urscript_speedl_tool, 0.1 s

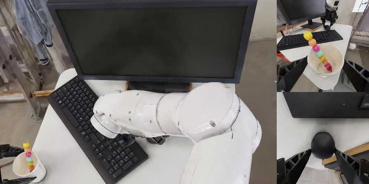R -56 850 479, 36 88 29, -59 -3 81, 60. L -440 802 359, 77 55 31, 36 2 -93, 83. Camera 869, -12 80 59, 99 15 0

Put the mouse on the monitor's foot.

speedl(in_tool([-0.012, -0.013, -0.053, 0.00, 0.00, 0.00]), a=5) # right
rq_move(93) # right
speedl(in_tool([0.000, 0.000, 0.000, 0.00, 0.00, 0.00]), a=5) # left
rq_move(1) # left
